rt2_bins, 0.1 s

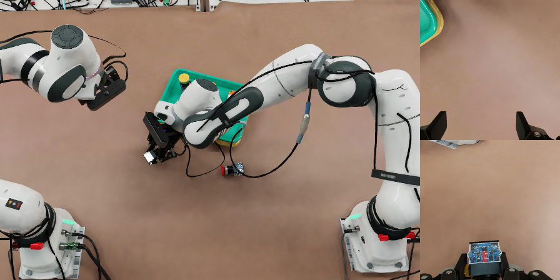R 238 199 47, -32 58 -75, 86 51 3, 42. L 384 339 223, 19 9 -98, -63 78 -5, 79. Camera -242 -20 1168, 43 1 -90, -2 -100 -2

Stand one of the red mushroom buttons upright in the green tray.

0 138 117 139 115 106 136 251 128 128 128 128 128 128 25
